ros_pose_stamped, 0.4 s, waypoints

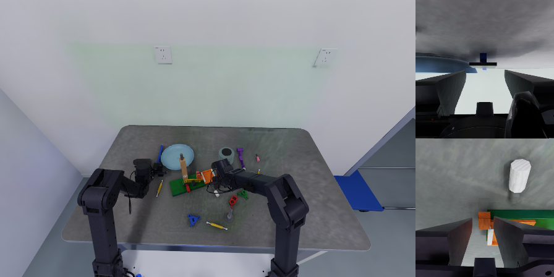R 406 -93 39, 46 18 -87, -37 93 0, 26. L 496 276 36, 88 0 -47, 0 100 0, 54. Camera -75 -39 849, 70 1 -71, 2 -100 0
right_pose: {position: {x: 0.4058, y: -0.0927, z: 0.0388}, orientation: {x: -0.184, y: 0.949, z: 0.049, w: 0.251}}
right_gripper: {position: 0.0261}
left_pose: {position: {x: 0.4961, y: 0.2759, z: 0.0362}, orientation: {x: -0.003, y: 0.856, z: -0.001, w: 0.517}}
left_gripper: {position: 0.0545}

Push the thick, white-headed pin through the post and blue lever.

right_pose: {position: {x: 0.3644, y: -0.0942, z: 0.0537}, orientation: {x: -0.241, y: 0.931, z: 0.070, w: 0.265}}
right_gripper: {position: 0.0266}
left_pose: {position: {x: 0.5154, y: 0.2758, z: 0.0199}, orientation: {x: -0.010, y: 0.861, z: 0.001, w: 0.509}}
left_gripper: {position: 0.0555}
